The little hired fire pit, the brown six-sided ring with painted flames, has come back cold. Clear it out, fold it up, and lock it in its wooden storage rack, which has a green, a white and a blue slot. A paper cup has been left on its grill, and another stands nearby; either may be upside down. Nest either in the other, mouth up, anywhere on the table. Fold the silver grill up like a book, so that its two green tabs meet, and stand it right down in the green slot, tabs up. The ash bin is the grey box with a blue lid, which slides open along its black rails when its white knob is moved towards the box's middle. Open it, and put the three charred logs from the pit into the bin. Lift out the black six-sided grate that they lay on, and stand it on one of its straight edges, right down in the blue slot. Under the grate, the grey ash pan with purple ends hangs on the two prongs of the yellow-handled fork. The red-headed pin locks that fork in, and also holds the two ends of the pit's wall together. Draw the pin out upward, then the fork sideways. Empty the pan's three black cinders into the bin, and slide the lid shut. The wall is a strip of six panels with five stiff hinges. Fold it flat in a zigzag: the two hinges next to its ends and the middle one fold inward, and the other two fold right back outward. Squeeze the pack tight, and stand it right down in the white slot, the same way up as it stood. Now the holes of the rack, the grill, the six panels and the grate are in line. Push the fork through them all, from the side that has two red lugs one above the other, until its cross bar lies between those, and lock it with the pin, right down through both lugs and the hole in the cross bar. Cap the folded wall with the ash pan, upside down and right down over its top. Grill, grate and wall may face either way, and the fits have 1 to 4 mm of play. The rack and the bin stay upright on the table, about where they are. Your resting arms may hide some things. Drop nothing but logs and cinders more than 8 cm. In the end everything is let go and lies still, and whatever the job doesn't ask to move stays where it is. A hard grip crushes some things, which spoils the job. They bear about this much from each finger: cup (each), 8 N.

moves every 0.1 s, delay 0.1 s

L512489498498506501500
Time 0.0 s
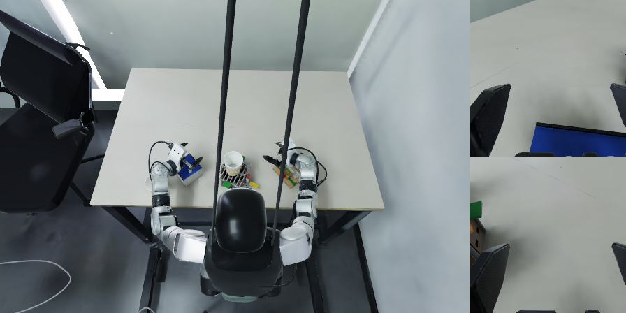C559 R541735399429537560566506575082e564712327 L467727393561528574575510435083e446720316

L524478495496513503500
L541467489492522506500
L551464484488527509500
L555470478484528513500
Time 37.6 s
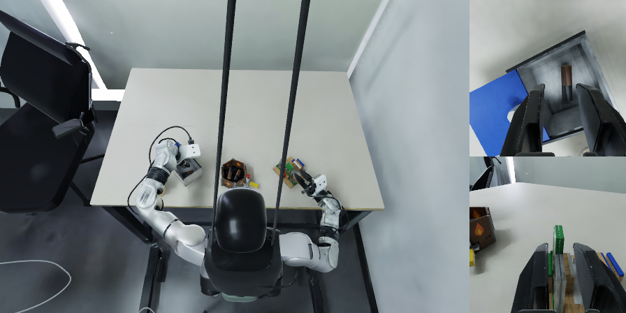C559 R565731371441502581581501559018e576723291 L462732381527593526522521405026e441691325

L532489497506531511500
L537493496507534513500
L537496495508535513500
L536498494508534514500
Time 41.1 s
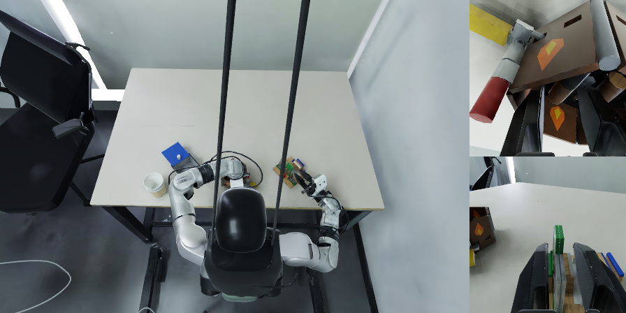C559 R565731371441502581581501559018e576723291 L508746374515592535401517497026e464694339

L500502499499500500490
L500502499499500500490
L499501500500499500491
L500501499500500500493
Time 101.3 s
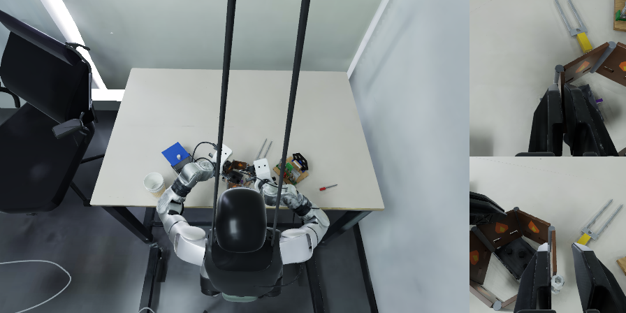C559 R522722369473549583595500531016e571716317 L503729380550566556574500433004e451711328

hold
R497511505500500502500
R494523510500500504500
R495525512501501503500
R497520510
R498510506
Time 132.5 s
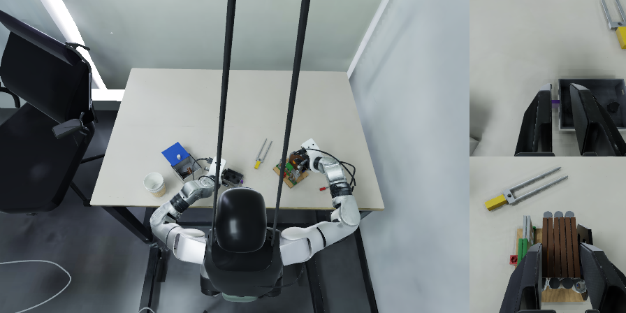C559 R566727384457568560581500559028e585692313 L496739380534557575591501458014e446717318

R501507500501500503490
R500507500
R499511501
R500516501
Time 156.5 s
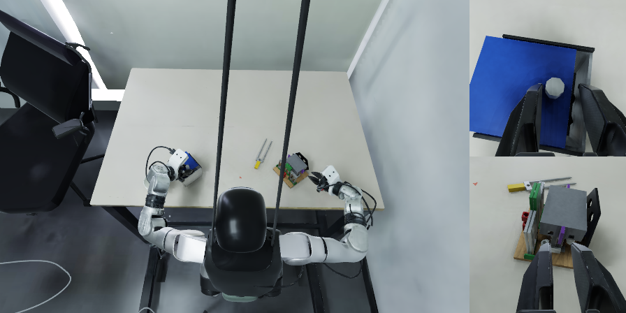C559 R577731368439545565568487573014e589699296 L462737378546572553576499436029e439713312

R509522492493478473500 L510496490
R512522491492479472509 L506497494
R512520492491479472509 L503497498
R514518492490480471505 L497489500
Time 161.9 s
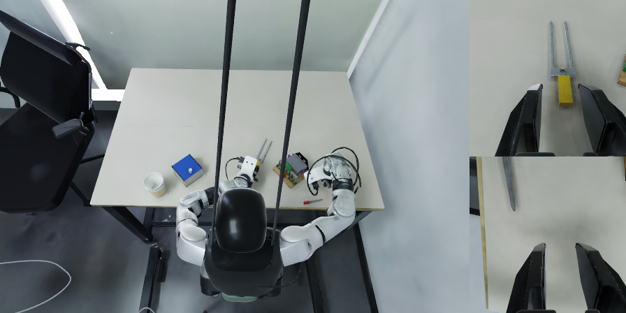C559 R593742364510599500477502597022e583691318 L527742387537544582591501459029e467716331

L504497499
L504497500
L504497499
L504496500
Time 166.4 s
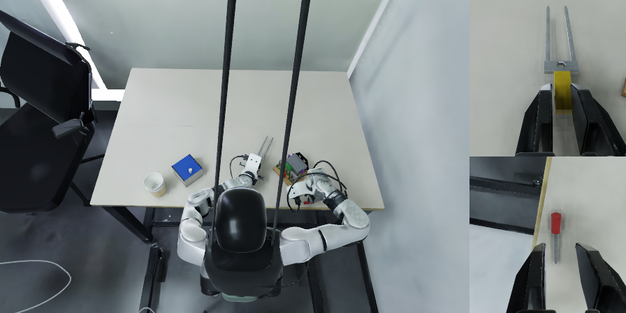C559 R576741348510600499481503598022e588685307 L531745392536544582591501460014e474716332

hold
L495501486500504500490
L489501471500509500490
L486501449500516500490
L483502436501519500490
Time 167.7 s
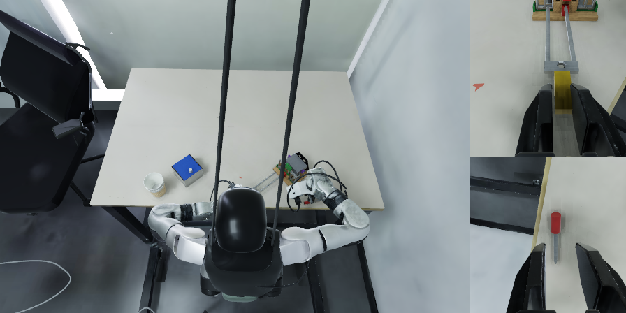C559 R576741349510600499481503598022e588684307 L522745355571542556562501422014e445714321

L500505497
L499504497
L500503497
L499503497
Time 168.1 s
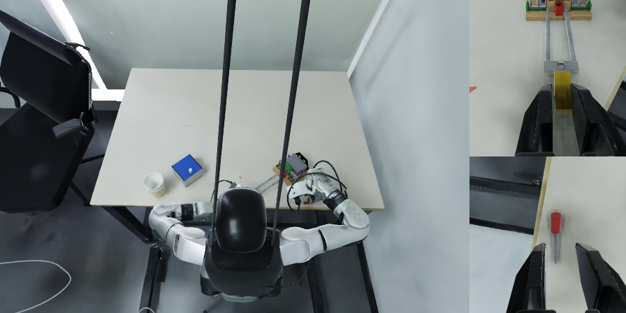C559 R576741349510600499481503598022e588684307 L523745354573543554559501419014e445714321

L499503498
L500502498
hold
hold
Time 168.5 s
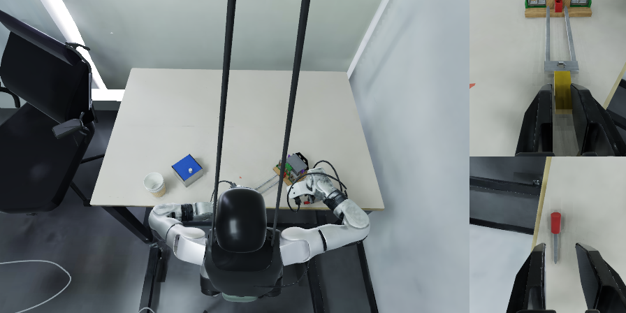C559 R576741349510600499481503598022e588684307 L523746353573543553559500419014e446714321

hold
L506499502
L510498504
L512498506500499500490
L509498508
L506498506
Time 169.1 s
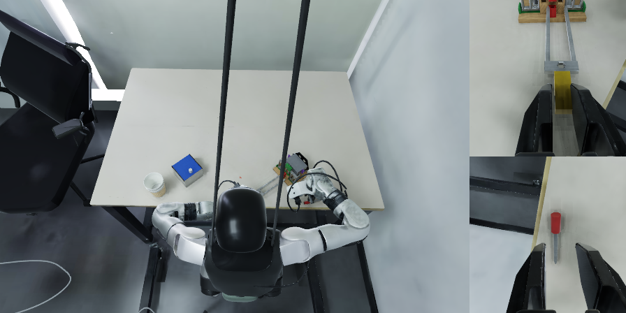C559 R576741349510600499481503598022e588684307 L527746353574543553558501419014e448715323

L502498505
L499499504
L499499504
L499498504
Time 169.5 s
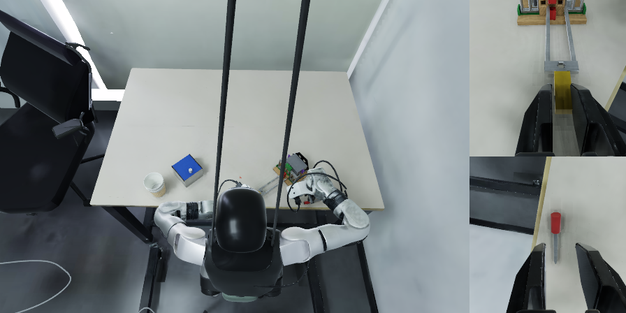C559 R576741349510600499481503598022e588684307 L528746354573543553559501419014e449715323

L499498503
L500498502
hold
hold
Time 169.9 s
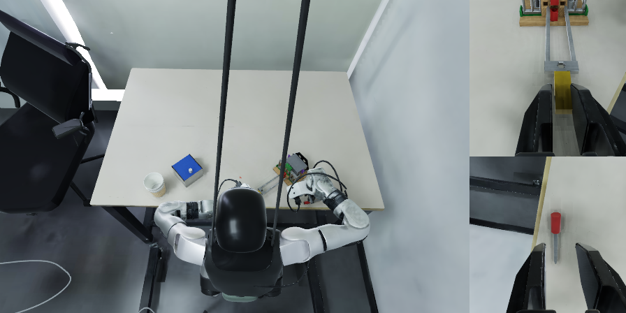C559 R576741349510600499481503598022e588684307 L528745355573543554559500419014e449715324

hold
hold
L501501501500499499507
L502501502
L502501504
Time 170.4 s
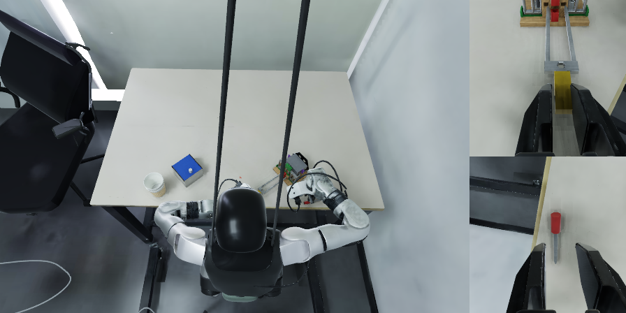C559 R576741349510600499481503598022e588684307 L528745355573543554559500420014e450715324

L502501504500498500500
L505500505
L508500506
L510501509
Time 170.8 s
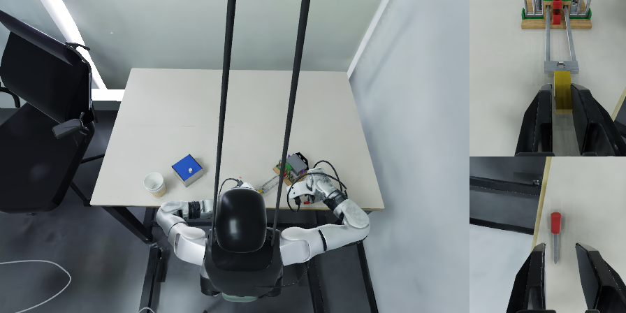C559 R576741349510600499481503598022e588684307 L529745356572542555561500420014e451716324

L511501511
L514501514
L517501516
L519501518
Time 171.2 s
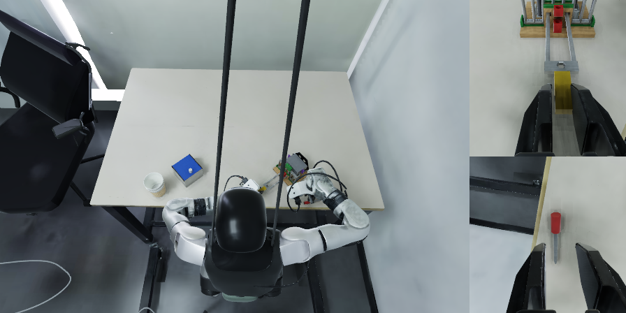C559 R576741349510600499481503598022e588684307 L534745360572542555561500421014e456717327

L518502519
L518502519
L517502519
L518501519
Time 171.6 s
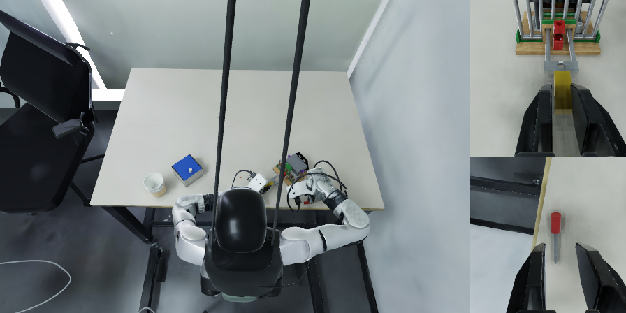C559 R576741349510600499481503598022e588684307 L542745365572542555561500421014e465717330

L518501519
L516502518
L515501516
L511501514
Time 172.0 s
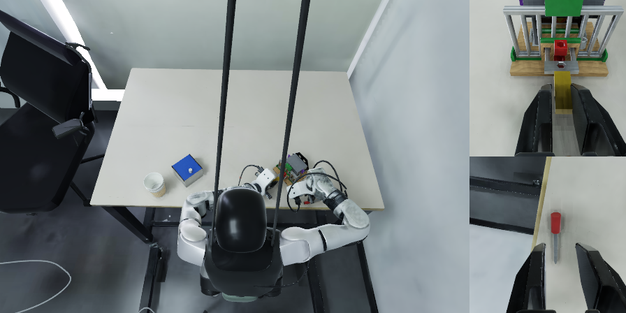C559 R576741349510600499481503598022e588684307 L549746371572543555561500421014e473716332

L508500512
L503500508
L501500505
L500499503
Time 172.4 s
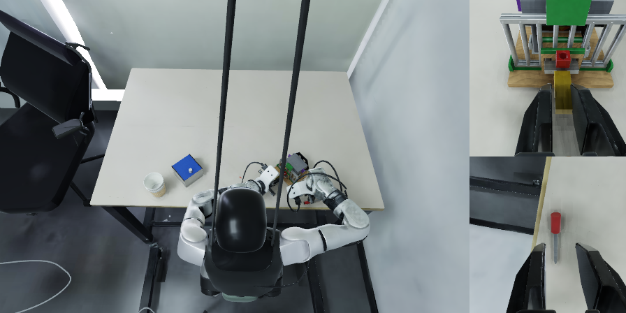C559 R576741349510600499481503598022e588684307 L552746373572543555561499421014e477715332

L500499502
L499499502
L499499502
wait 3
R500510500 L500499501500500500490
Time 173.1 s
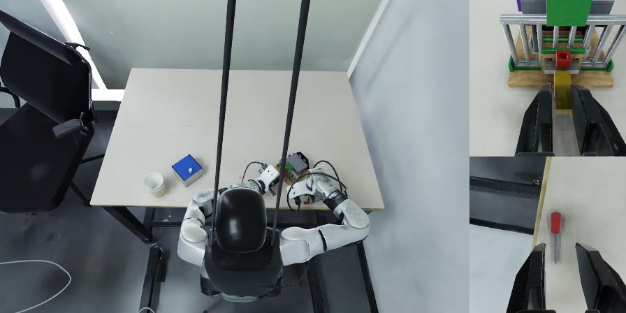C559 R576741349510600499481503598022e588685307 L552746374572543555561499421014e477715332

R501521501501499500500
R501528500 L500500501500500500514
R503529500501498499500 L500500500500500500511
R502523500 L500500500500500500508
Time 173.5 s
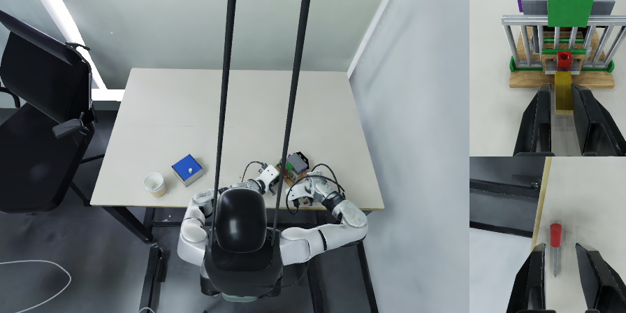C559 R575748349509600500481502598022e588687307 L552746374571543555561500421019e477715332

R503518500 L501501498
R502510500 L495492493
R501505499 L489484488
R500503498 L481471480
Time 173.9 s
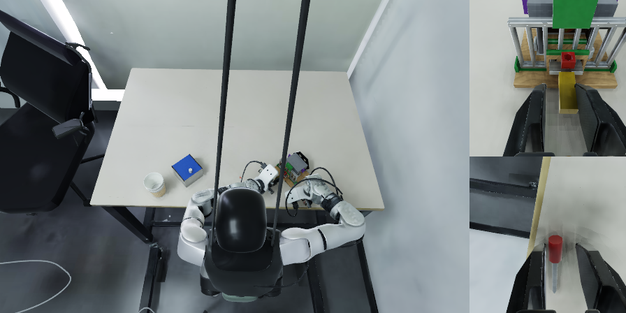C559 R576753349509600501480501598022e587690308 L550744374571543556562501421023e475714333

R500503498 L478463473
R500502498499500500477 L470463475501510494500
R500502498499500500477 L462468481503516490500
R500502499499500500490 L459477493506523484500
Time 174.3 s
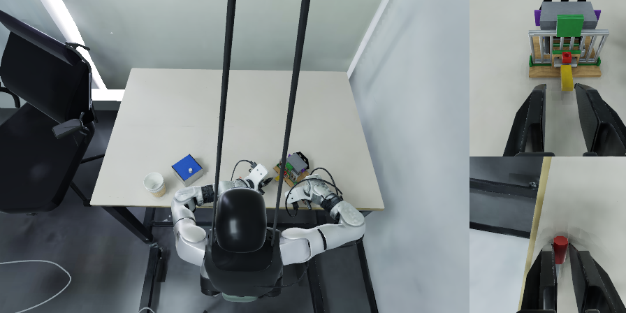C559 R576753349509600501480501598010e587690308 L538734369574541554559500419023e461711332

R500502499500499500490 L459485500508527482500
R500502499500500500490 L461490507509526483500
L461492508509524485500
R501489499 L469494508507517489500
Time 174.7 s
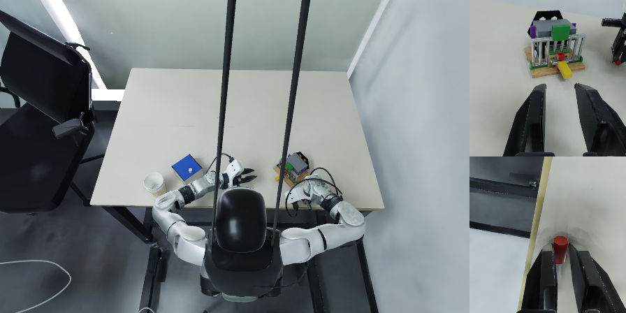C559 R576753349509600501479501598010e587690308 L524729369593522530532496405023e449710327

R500476499 L474497507505512492500
R499471499 L485498504503506495500
R496472502 L491500503
R497483501 L496500502
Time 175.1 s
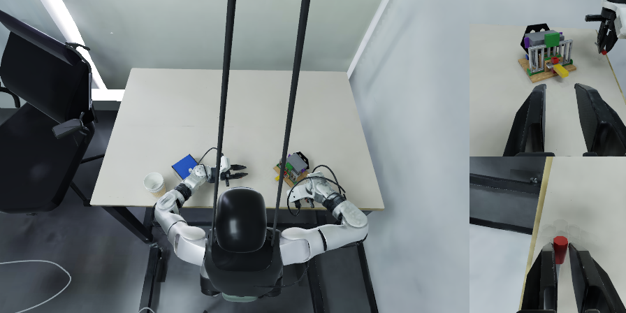C559 R577747349511599501479501598010e588687307 L517728371598512517517500401023e450711326

R497490502 L498500501
R498495502 L498500501
R498496502 L498499501
R499496502 L498500501
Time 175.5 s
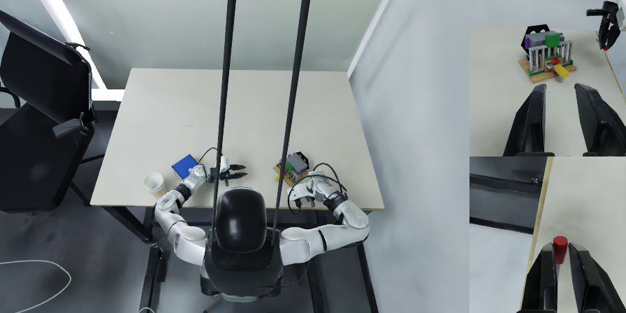C559 R577744348511599500480502598010e588685306 L516728371598511517517500401023e450712326

R499496502
R499497502
R499498501
hold
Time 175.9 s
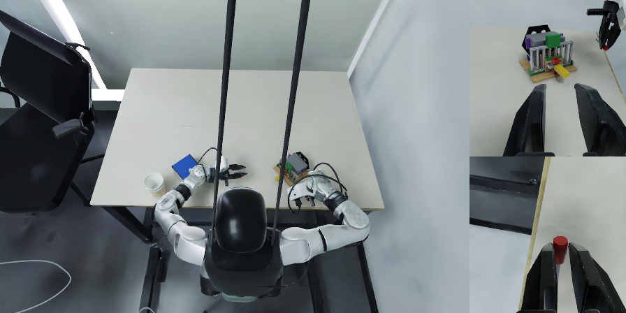C559 R577743349510600501479501598010e588685306 L516728371598511517518499402023e450712326

hold
hold
hold
R492491506506499507490
R484482511512498513490
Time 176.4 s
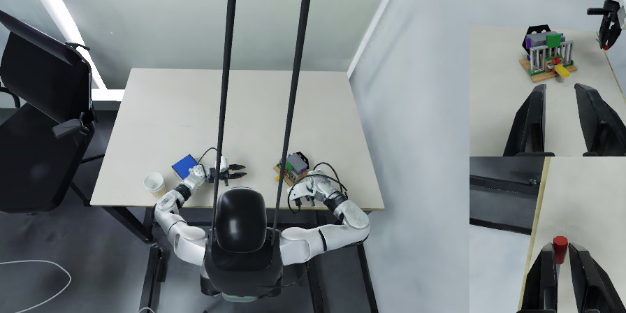C559 R576743349509600502479500598010e588684306 L516728371598511517518499402023e450712326

R473474516518497521490
R466470519522496525490
R464469520523497528490
R463468520523498529490
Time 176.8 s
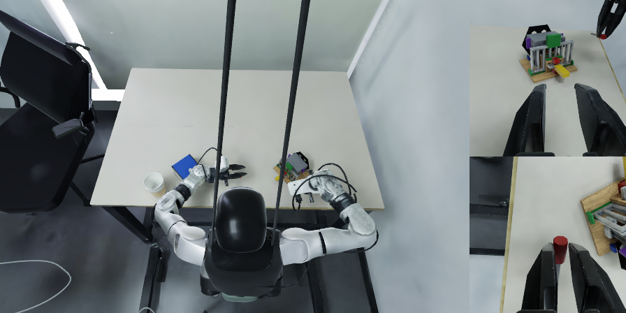C559 R569734354487596524480474594010e588679301 L516728371598511517518499402023e450712326

R464468519523501530490
R468469519522505530490
R471470518521508531490
R473472516520509531490
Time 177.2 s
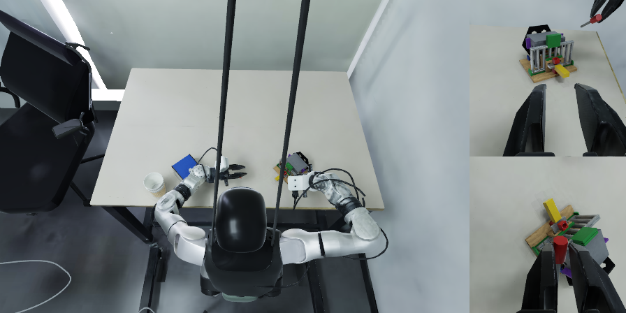C559 R560724360462580547493447584010e588674296 L516728371598511517518499402023e450712326

R479475514518512530490
R482476513517514530490
R486478512515517529490
R489480512513519529490
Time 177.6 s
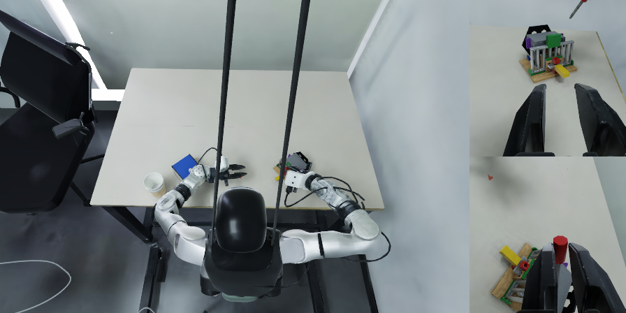C559 R551714366447548569524430567010e588673295 L516728371598511517518499402023e450712326

R493484511511521529490
R496488510510522528490
R501492509508524526490
R503496507506525525490
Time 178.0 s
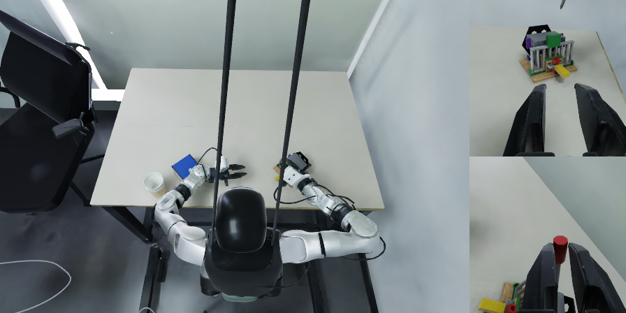C559 R548706371457514589565436541010e589678297 L516728371598511517518499402023e450712326

R507501506504526524490
R508505505503527523490
R509509503501528522490
R510511501500529521490
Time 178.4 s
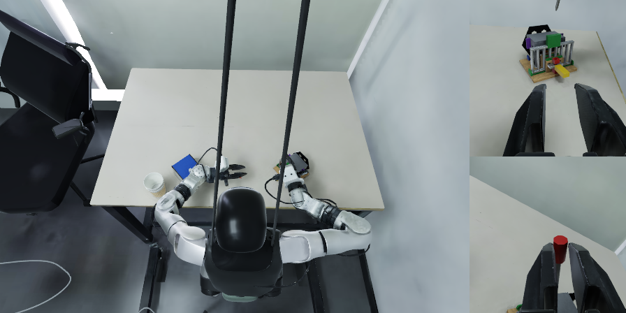C559 R549705374485497599590458512010e589689302 L516728371598511517518499402023e450712326

R511516499498530519490
R510521498496530519490
R512526496494530517490
R512531494493531516490e470546510
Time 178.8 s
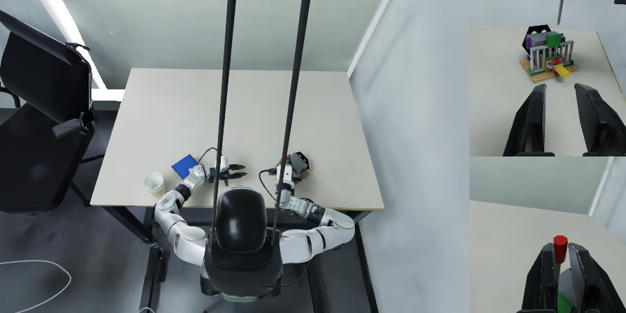C559 R552711374522500598596483478010e583705309 L516728371598511517518499402023e450712326

R510532493493529514490e461556497
R512528493494528512490
R514515496497522507490
R512509497498516504490
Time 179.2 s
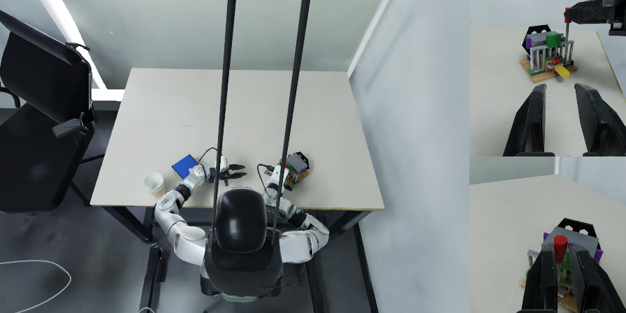C559 R554723372551517584586498449010e570722310 L516728371598511517518499402023e450712326

R506503498500509501490
R500502498500503500490
R499500498
R497500498
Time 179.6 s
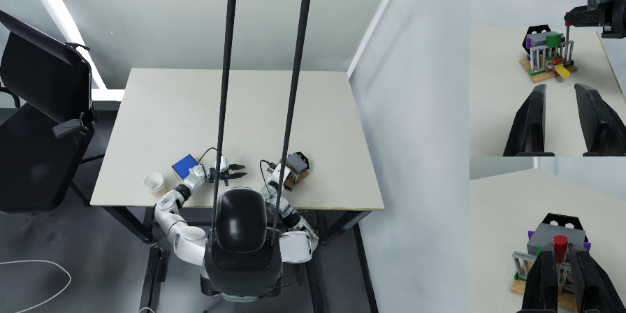C559 R557724372560519578579499439010e564727308 L516728371598511517518499402023e450712326

R497500498
R496500498
R496500498
R496500499
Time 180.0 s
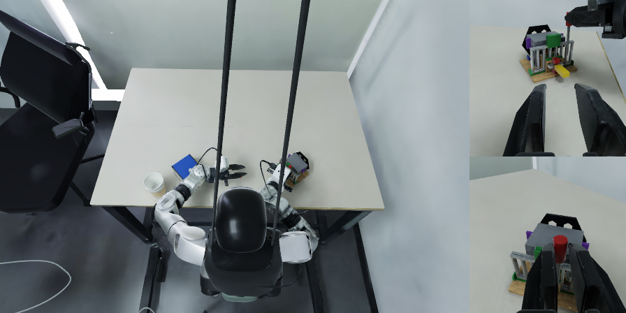C559 R557724372560519578579499439010e564727308 L516728371598511517518499402023e450712326

R497500499
hold
hold
hold
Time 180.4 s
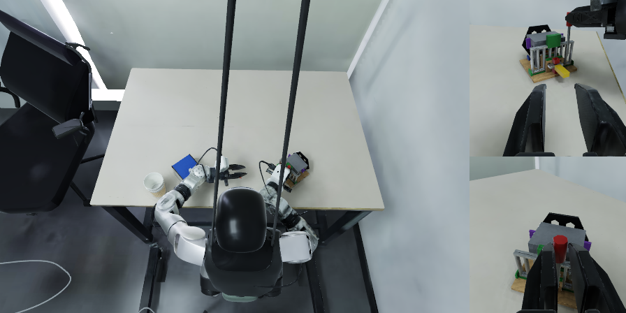C559 R556724372559519578580499440010e564727308 L516728371598511517518499402023e450712326

hold
R500501507501502499490
R500501513502504498491
R501501516503505498490
R501501514503504498491e481506503
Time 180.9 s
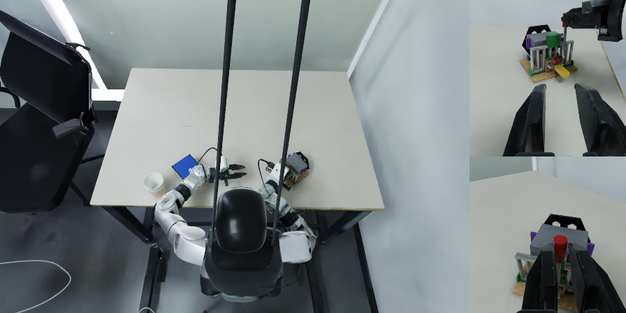C559 R556724374562517577578499438010e562727309 L516728371598511517518499402023e450712326

R501500509502502499491e485506499
R504498504
R505497502
R502499501
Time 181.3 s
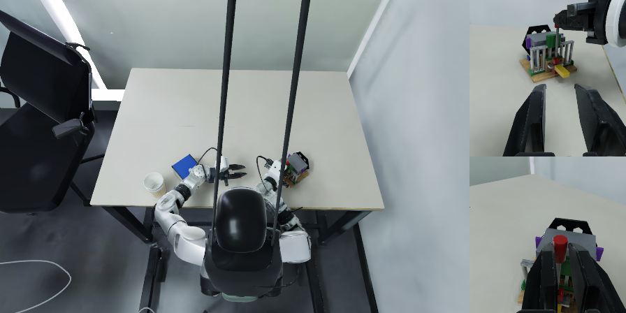C559 R555725377563515576577499436010e558729310 L516728371598511517518499402023e450712326

hold
hold
R502502501498501500491
R501505501497501500491
R501508501
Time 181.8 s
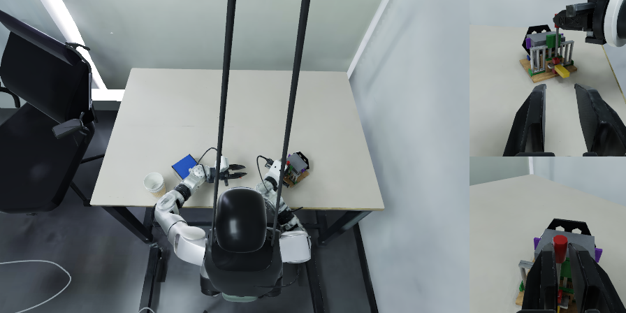C559 R556725377564516575576498435010e558729310 L516728371598511517518499402023e450712326

R498510501e487507492
R498507501e488507492
hold
hold
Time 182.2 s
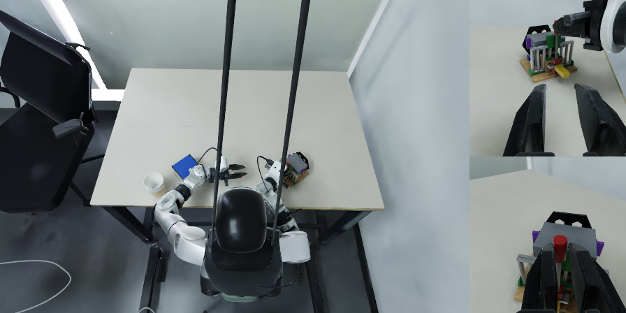C559 R556727377564517575576499435010e555730308 L516728371598511517518499402023e450712326

hold
hold
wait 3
R500507500
R500515500501499499490
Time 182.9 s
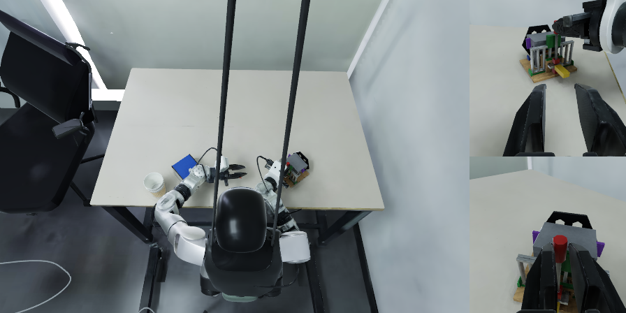C559 R556728377564517575576497435010e555731308 L516728371598511517518499402023e450712326

R500517500502498499490
R500516500503498499490e494506488
R500508500e493504492
R502503500
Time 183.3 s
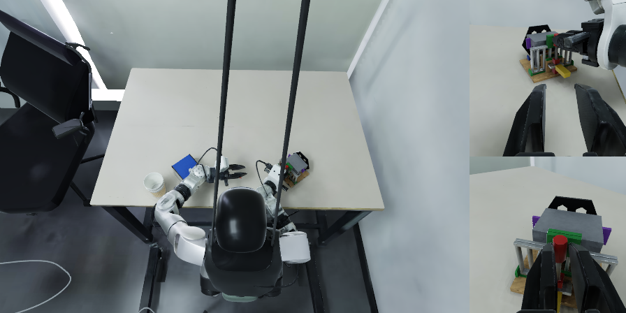C559 R556734377563516576577498437010e554732305 L516728371598511517518499402023e450712326

hold
hold
hold
hold
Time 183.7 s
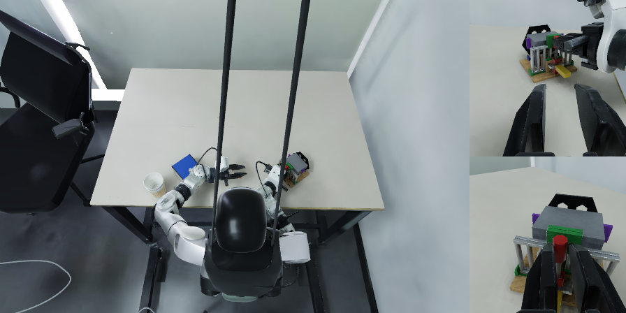C559 R556734377563515576578498437010e553732304 L516728371598511517518499402023e450712326

R501499500500501500514
R501499500500501500511
R500499500500500500508
hold
hold
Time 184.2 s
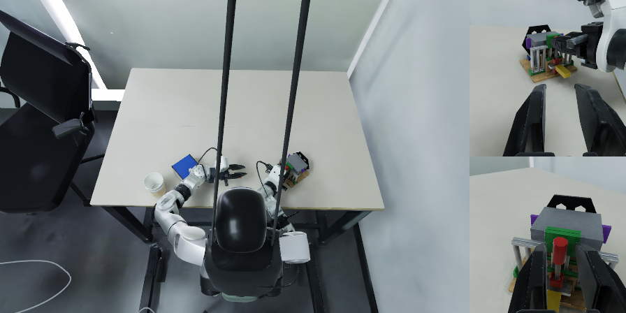C559 R556734377563515576577498436021e553732304 L516728371598511517518499402023e450712326

hold
R490496490
R482493480
R475481471
R473471468e477506486
R477471473e474505488
